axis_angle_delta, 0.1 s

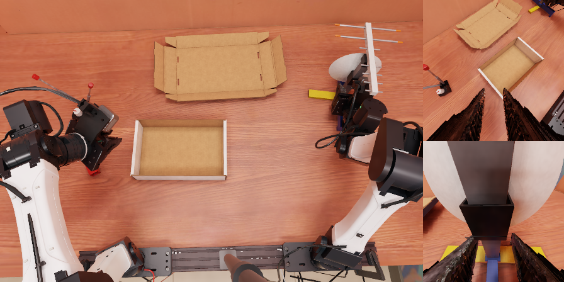R 474 -393 63, 94 -15 -30, -16 -99 -1, 49. L 281 263 226, 46 -44 -77, -69 -72 1, 29. Camera 38 30 885, 33 0 -95, -3 -100 -1

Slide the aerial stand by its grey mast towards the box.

right position: 0.0 0.0 -0.2; rotation: -0.88 0.46 -0.14 0.3; gripper: 4.6
left position: 0.0 0.0 0.0; gripper: 2.8
